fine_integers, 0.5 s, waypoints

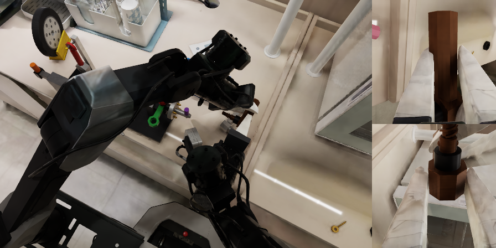R 405 -11 170, 97 -5 -25, 25 -2 97, 28. L 444 -6 165, 28 -64 -72, 12 -72 69, 22. Camera 145 13 695, 35 17 -92, 44 -90 0
40526,-1063,17006,14222,13420,10467,2765,44422,-552,16460,23703,2812,2827,2196

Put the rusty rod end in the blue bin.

40547,-1106,17139,14232,13348,10491,4262,44365,-505,16019,23770,2875,2722,0
